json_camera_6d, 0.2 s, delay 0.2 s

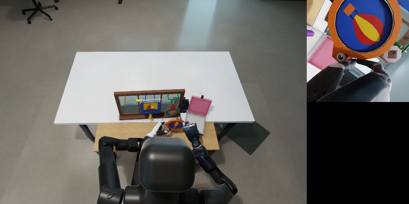R 206 124 1156, -8 -67 74, -57 -58 -59, 0, tips 0 97 165, 2 122 176, -12 97 120, -32 101 120, -51 103 118. L 113 172 1205, 98 9 18, -6 -72 69, 12, tips -13 114 154, -13 154 160, 5 116 106, 20 117 104, 41 119 104. Camera 1200, 1 -56 -83
{"right": {"position": [0.206, 0.124, 1.156], "rotation": [-0.820, 0.463, 0.335, -0.567, -0.577, -0.588], "gripper": 0.000, "thumb": [0.000, 0.097, 0.165], "index": [0.002, 0.122, 0.176], "middle": [-0.012, 0.097, 0.120], "ring": [-0.032, 0.101, 0.120], "little": [-0.051, 0.103, 0.118]}, "left": {"position": [0.113, 0.172, 1.205], "rotation": [-0.190, 0.685, 0.703, -0.057, -0.723, 0.689], "gripper": 0.012, "thumb": [-0.013, 0.114, 0.154], "index": [-0.013, 0.154, 0.160], "middle": [0.005, 0.116, 0.106], "ring": [0.020, 0.117, 0.104], "little": [0.041, 0.119, 0.104]}}

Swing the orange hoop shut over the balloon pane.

{"right": {"position": [0.224, 0.134, 1.139], "rotation": [-0.810, 0.477, 0.341, -0.581, -0.580, -0.571], "gripper": 0.013, "thumb": [0.000, 0.097, 0.165], "index": [0.002, 0.124, 0.177], "middle": [-0.012, 0.097, 0.120], "ring": [-0.032, 0.101, 0.120], "little": [-0.051, 0.103, 0.118]}, "left": {"position": [0.112, 0.172, 1.206], "rotation": [-0.189, 0.683, 0.706, -0.052, -0.725, 0.687], "gripper": 0.000, "thumb": [-0.013, 0.114, 0.154], "index": [-0.013, 0.153, 0.160], "middle": [0.005, 0.116, 0.106], "ring": [0.020, 0.117, 0.104], "little": [0.041, 0.119, 0.104]}}
